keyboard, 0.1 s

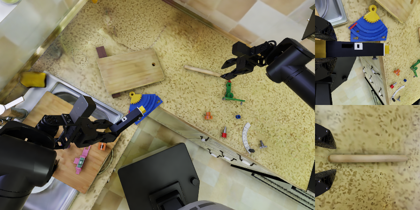R 459 749 338, -25 97 7, 19 -2 98, 44. L -73 648 25, 63 77 8, 55 -38 -74, 32. Camera 799, 14 97 19, 99 -14 0

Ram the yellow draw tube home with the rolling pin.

R> a1 f4 x1 L> x32
